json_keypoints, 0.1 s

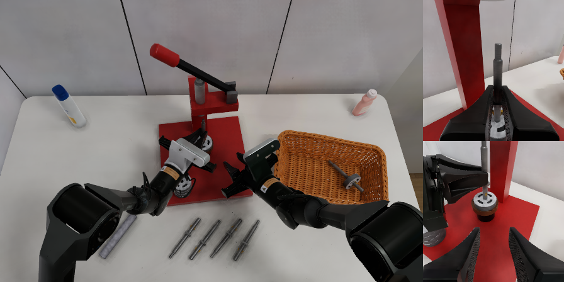R 372 -63 121, 72 52 -46, 59 -81 -1, 36. L 445 21 139, 85 -52 -10, -53 -85 0, 10. Camera 6 5 927, 47 -1 -88, -2 -100 0
{"right": {"points": [285.8, -125.9, 175.8, 355.9, -40.4, 121.3, 388.5, -85.5, 121.0]}, "left": {"points": [343.1, 83.2, 150.5, 436.9, 7.7, 138.8, 452.6, 33.3, 138.8]}}

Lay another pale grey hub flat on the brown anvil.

{"right": {"points": [285.8, -125.8, 175.8, 356.0, -40.7, 121.3, 388.3, -85.2, 121.0]}, "left": {"points": [342.6, 87.5, 139.7, 439.1, 16.2, 130.1, 449.6, 33.2, 130.0]}}
